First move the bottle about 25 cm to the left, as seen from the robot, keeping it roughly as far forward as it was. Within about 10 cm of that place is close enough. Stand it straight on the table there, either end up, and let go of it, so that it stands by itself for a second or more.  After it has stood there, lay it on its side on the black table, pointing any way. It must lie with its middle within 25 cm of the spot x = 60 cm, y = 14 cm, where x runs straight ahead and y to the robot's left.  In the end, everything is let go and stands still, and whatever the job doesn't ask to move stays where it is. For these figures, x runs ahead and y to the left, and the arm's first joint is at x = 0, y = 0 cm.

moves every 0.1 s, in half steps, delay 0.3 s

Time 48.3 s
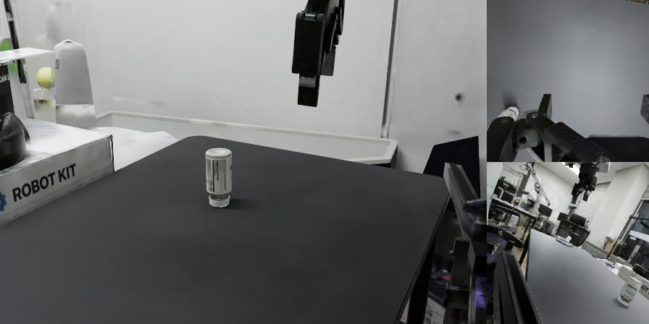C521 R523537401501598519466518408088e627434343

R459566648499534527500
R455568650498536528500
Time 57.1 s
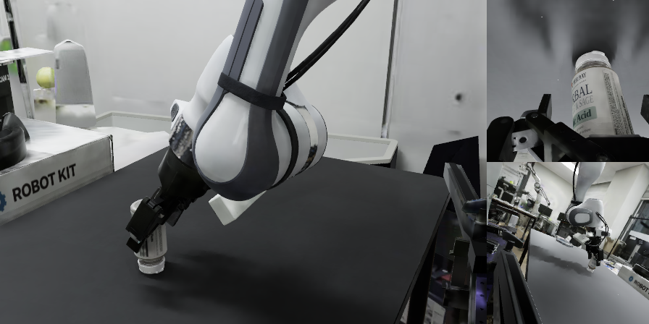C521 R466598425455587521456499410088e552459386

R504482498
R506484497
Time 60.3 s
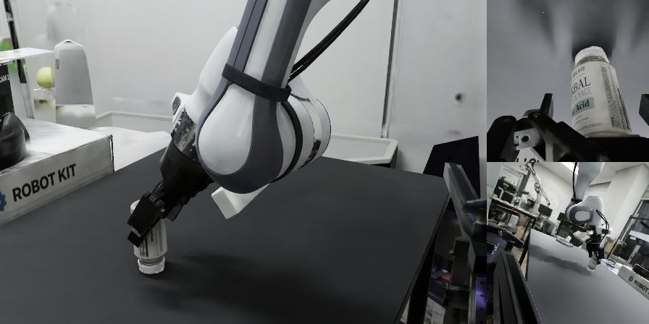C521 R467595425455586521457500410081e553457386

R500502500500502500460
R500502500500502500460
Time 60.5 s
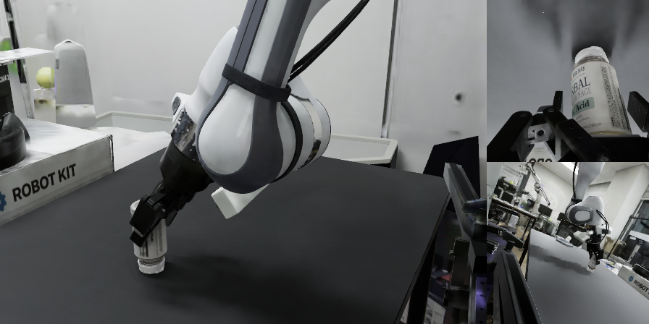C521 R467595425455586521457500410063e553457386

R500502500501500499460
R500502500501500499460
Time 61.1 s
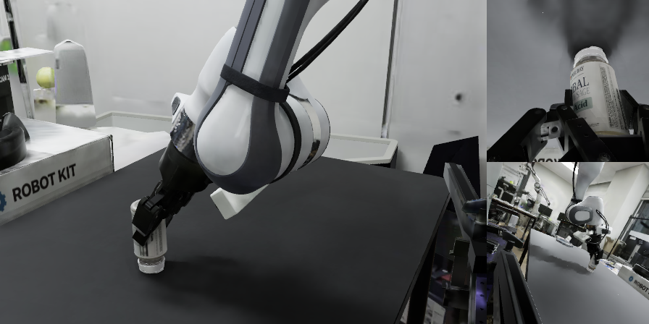C521 R467595425455586522456500410049e553457385

R506492497
R508482491497500497490
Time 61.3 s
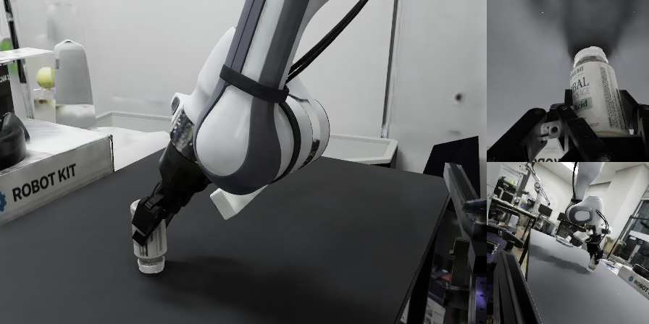C521 R467595425455586522456500410049e553457385

R516474483493498487490
R523464475488498478490
R533462465483496465490
R537458458480496460490
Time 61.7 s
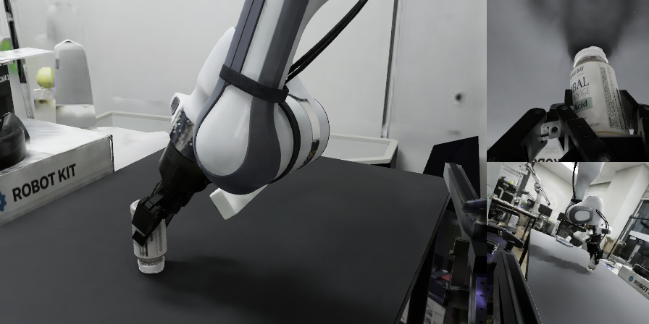C521 R467595425456587522456500410049e553456384

R537460458480496457490
R536466459480498457490
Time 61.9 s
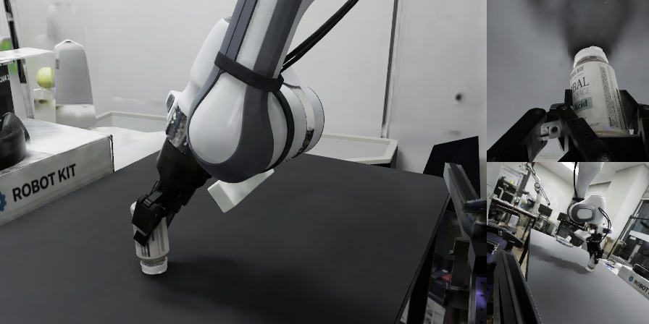C521 R468595423461590518457500410049e554454382

R537476464480498457490
R539484468482498455490
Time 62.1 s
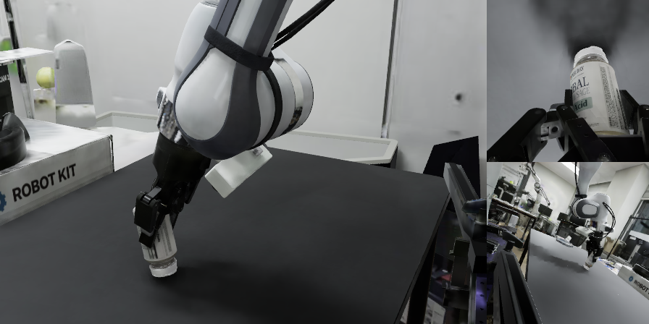C521 R470594420472595513458500409049e555451377

R540492475483498454490
R536496479486498454490
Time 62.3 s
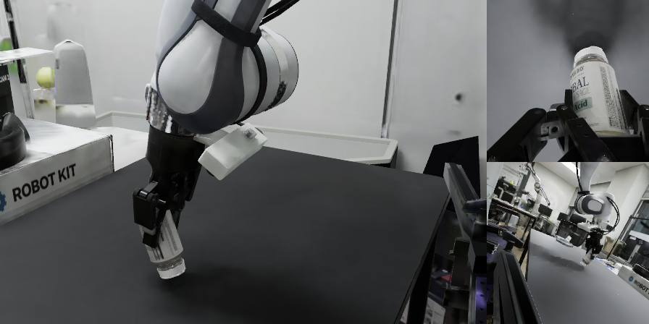C521 R473592416484598506459499409049e556449373

R533504482486496454490
R529512484487496452490
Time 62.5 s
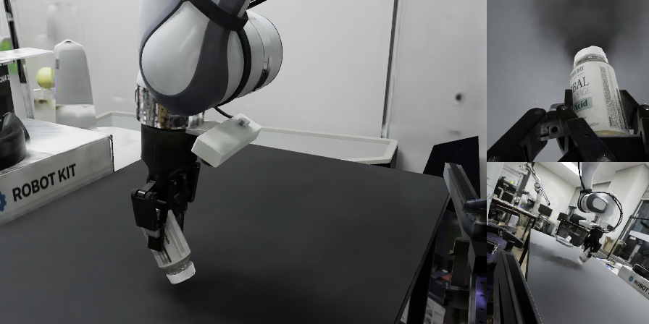C521 R476592412496600499460498408049e556449372

R528520485489496451490
R525524488489496451490
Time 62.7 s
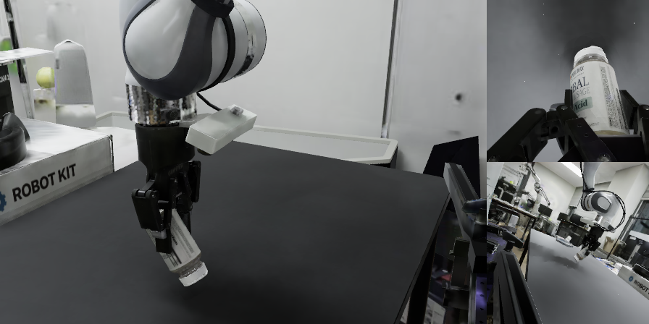C521 R479591409508599493461497408049e556450372

R524526489490496449490
R524528489490496449490
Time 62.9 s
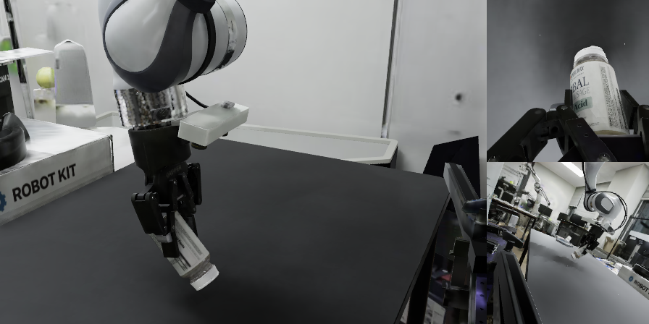C521 R482591405520597488463496407049e553452372

R522530488490496449490
R521532489490494449490
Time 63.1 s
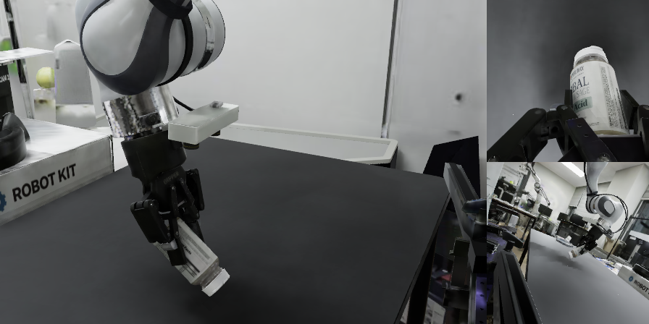C521 R485592402532593484464496407049e549456373

R521534489492494451490
R521536492493494449490
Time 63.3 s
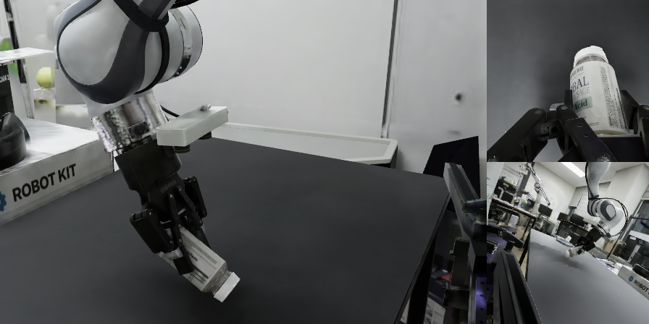C521 R487593400544587480465496407049e545461374

R520536494494494451490
R516534498496496458490
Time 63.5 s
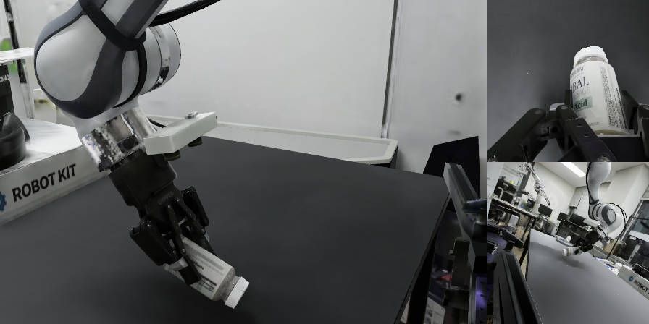C521 R490595397555580476466496406049e540467374

R510532504499496463490
R503522514502498474490
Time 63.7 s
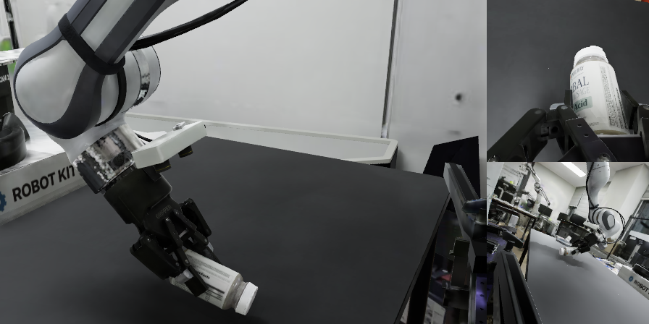C521 R493597394565571474467496406049e536475375

R502518516504498479490
R502512516504498482490
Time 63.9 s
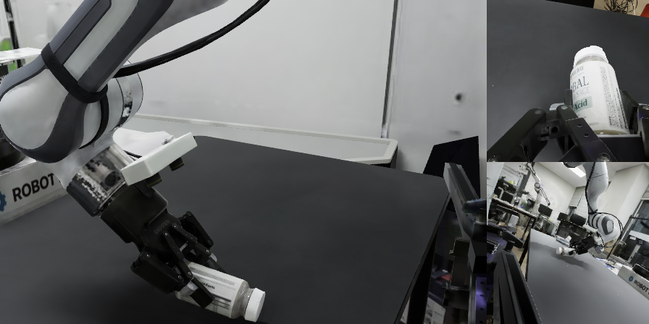C521 R494599392571565473468496405049e533481376

R505510513504498482490
R503510514505498486490
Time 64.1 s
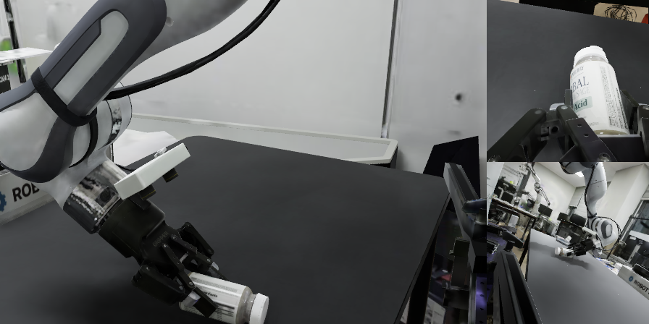C521 R495601390577557472469496405049e530489376

R500514517507500490490
R499516521508500494490
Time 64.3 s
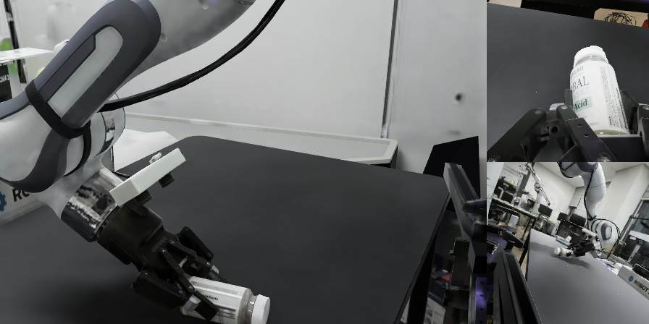C521 R496601390580553472470496405049e529493376

R498514523508502497490
R501512523508502497490
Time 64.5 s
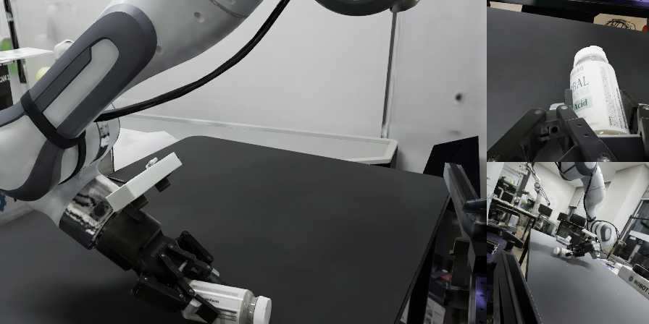C521 R496602389582551472470496405049e529496377

R501510523508502497490
R501510523510502498490
